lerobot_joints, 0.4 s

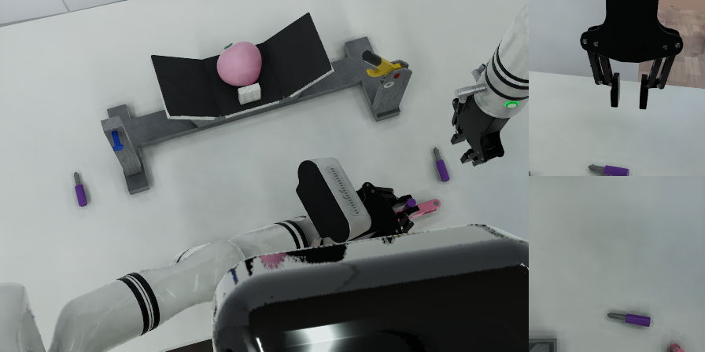R joints 47 65 -139 -95 -99 -73 -45, 299 -270 131, 0 0 -100, -100 -9 0, 22. L joints -35 -120 154 66 77 5 -108, 252 -182 83, 20 -85 -49, -97 -22 -1, 11. Camera 16 71 922, 36 -9 -93, -24 -97 0
{"right_j1.pos": 46.9, "right_j2.pos": 64.5, "right_j3.pos": -139.3, "right_j4.pos": -94.5, "right_j5.pos": -98.9, "right_j6.pos": -73.1, "right_j7.pos": -45.2, "right_grip.pos": 40, "left_j1.pos": -34.8, "left_j2.pos": -119.7, "left_j3.pos": 154.2, "left_j4.pos": 66.4, "left_j5.pos": 77.3, "left_j6.pos": 5.4, "left_j7.pos": -107.9, "left_grip.pos": 20}

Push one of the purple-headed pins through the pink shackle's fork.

{"right_j1.pos": 46.9, "right_j2.pos": 64.5, "right_j3.pos": -139.3, "right_j4.pos": -94.5, "right_j5.pos": -98.9, "right_j6.pos": -73.1, "right_j7.pos": -45.2, "right_grip.pos": 41, "left_j1.pos": -35.0, "left_j2.pos": -119.5, "left_j3.pos": 154.3, "left_j4.pos": 66.3, "left_j5.pos": 74.8, "left_j6.pos": 5.2, "left_j7.pos": -106.4, "left_grip.pos": 0}
